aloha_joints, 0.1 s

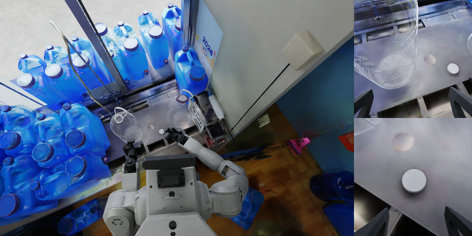R joints -11 -30 54 92 -24 -28 3, 472 27 73, 47 56 -68, 76 -64 0, 64. L joints -38 4 5 -137 7 47 -2, 368 249 282, 79 1 -61, 1 -100 -1, 89. Camera 73 -28 1518, 34 -2 -94, -9 -100 -1
[-0.670, 0.075, 0.081, -2.396, 0.114, 0.820, -0.031, 0.99, -0.189, -0.517, 0.946, 1.604, -0.423, -0.493, 0.054, 0.71]

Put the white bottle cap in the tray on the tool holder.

[-0.670, 0.075, 0.081, -2.396, 0.114, 0.820, -0.031, 0.99, -0.193, -0.511, 0.949, 1.599, -0.417, -0.492, 0.056, 0.72]
